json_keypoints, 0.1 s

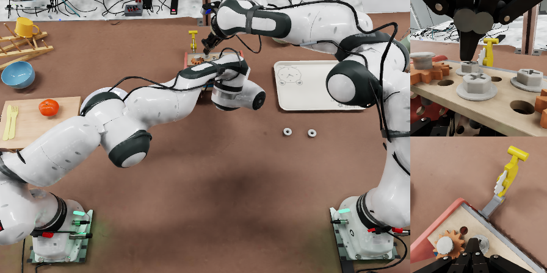R 629 6 172, 2 43 -90, 64 -70 -32, 0. L 607 5 89, 76 50 -42, 49 -86 -15, 32. Camera -188 -2 1049, 44 2 -90, -1 -100 -2
{"right": {"points": [626.5, -45.7, 280.3, 622.1, 12.6, 175.1, 635.0, -1.3, 168.7]}, "left": {"points": [515.6, -55.1, 138.7, 619.1, -17.3, 84.6, 594.0, 27.3, 92.4]}}

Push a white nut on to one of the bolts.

{"right": {"points": [646.8, -49.5, 266.7, 629.9, 21.0, 170.5, 642.1, 8.2, 161.1]}, "left": {"points": [515.7, -55.0, 138.9, 611.5, -3.5, 87.1, 601.8, 13.7, 90.1]}}
